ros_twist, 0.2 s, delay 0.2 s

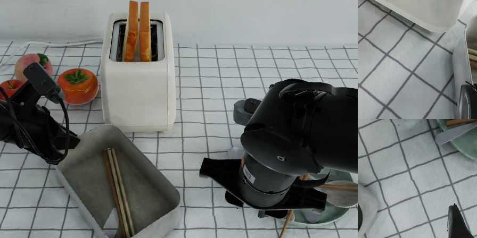R 302 -81 98, 30 -6 -95, -33 -94 -4, 21. L 452 200 56, 41 -53 -74, -79 -61 1, 2. Camera 12 30 520, 73 -2 -68, -1 -100 2

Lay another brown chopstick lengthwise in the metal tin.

right_twist: {linear: {x: 0.001, y: -0.006, z: 0.003}, angular: {x: 0.00, y: -0.01, z: -0.04}}
right_gripper: {position: 0.022}
left_twist: {linear: {x: 0.000, y: 0.000, z: 0.000}, angular: {x: 0.00, y: 0.00, z: 0.00}}
left_gripper: {position: 0.000}
